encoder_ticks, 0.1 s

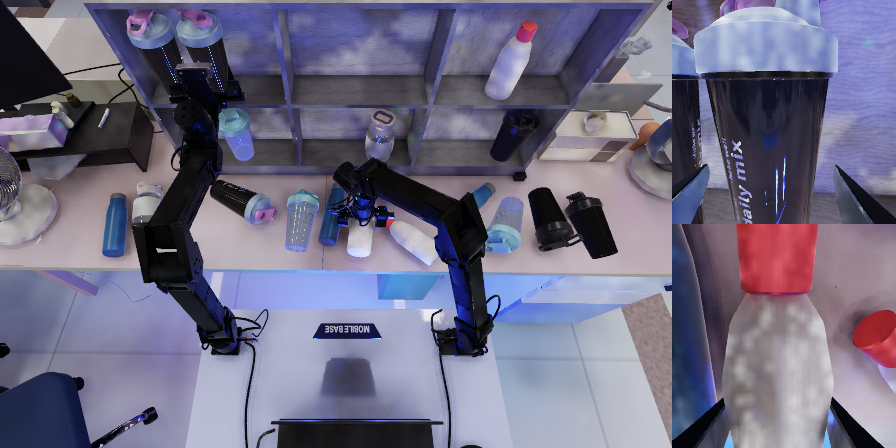R joints 41 120 98 -66 2 46, 306 -42 57, 1 -1 -100, -11 -99 1, 62. L joints 2 97 77 34 -1 2, 547 326 387, 98 4 20, 5 -100 0, 86. Camera -162 25 952, 47 1 -88, 0 -100 -1
2514,3408,3158,1292,2072,2577,62,2076,3149,2923,2437,2038,2065,86

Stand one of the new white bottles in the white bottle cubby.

2510,3339,3151,1292,2116,2563,22,2101,3078,2828,2449,2109,2090,87
